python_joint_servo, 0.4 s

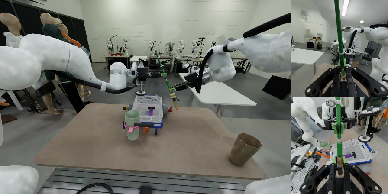R joints -10 1 13 -115 66 101 -97, 535 -160 290, -5 90 -43, 97 -7 -25, 21. L joints 9 23 -42 -97 -95 119 107, 562 -112 380, -5 -99 9, -97 7 24, 12. Camera -102 -27 571, 88 4 -47, 6 -100 1
right.servo_j([-0.167, 0.013, 0.221, -2.010, 1.148, 1.764, -1.686])
right.gripper.move(0.021)
left.servo_j([0.150, 0.396, -0.733, -1.690, -1.649, 2.070, 1.874])
left.gripper.move(0.012)

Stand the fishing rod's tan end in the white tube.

right.servo_j([-0.168, 0.013, 0.222, -2.010, 1.147, 1.764, -1.685])
right.gripper.move(0.000)
left.servo_j([0.141, 0.410, -0.735, -1.699, -1.659, 2.078, 1.901])
left.gripper.move(0.000)
